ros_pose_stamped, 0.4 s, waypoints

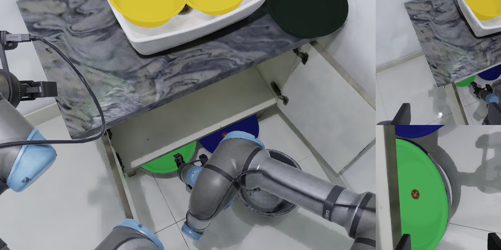R 531 61 -568, 40 16 -90, -83 -35 -43, 88. L 376 358 431, 49 -1 -87, -1 -100 1, 87. Camera -49 79 1160, 41 -3 -91, -8 -100 0
right_pose: {position: {x: 0.5314, y: 0.0608, z: -0.5677}, orientation: {x: -0.812, y: 0.540, z: -0.126, w: 0.183}}
right_gripper: {position: 0.0876}
left_pose: {position: {x: 0.3759, y: 0.3578, z: 0.4307}, orientation: {x: 0.968, y: -0.004, z: 0.251, w: 0.005}}
left_gripper: {position: 0.0875}

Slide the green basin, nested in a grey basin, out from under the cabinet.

right_pose: {position: {x: 0.5254, y: 0.0612, z: -0.5897}, orientation: {x: -0.812, y: 0.540, z: -0.127, w: 0.182}}
